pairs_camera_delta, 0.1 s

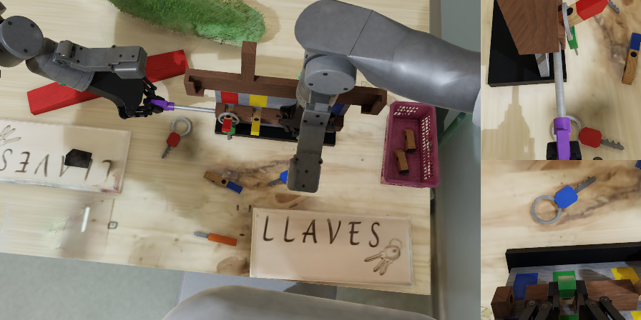R 105 -48 752, -1 29 96, -99 -12 3, 14. L -149 -100 804, 70 27 66, -11 96 -27, 10. Camera 841, 0 -27 -96

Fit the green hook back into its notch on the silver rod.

R: position x=-1 y=+1 z=+0 rotation rx=+0.0 ry=-0.2 rz=-0.4 grip=+18 | L: position x=+0 y=+0 z=+0 grip=-10
